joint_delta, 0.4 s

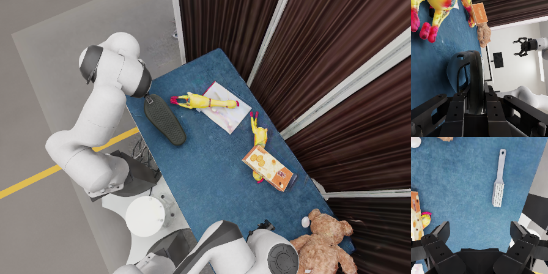R joints 9 -27 -9 -145 -4 118 32, 396 -249 293, 0 0 -100, -96 -28 0, 85. L joints 21 56 43 -110 -57 55 57, 305 458 89, 15 -98 -10, -16 -13 98, 14. Camera 308 -60 1162, 13 21 -97, 88 -47 1

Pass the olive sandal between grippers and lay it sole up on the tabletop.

R500500500503500502503499 L500500499500500501500486
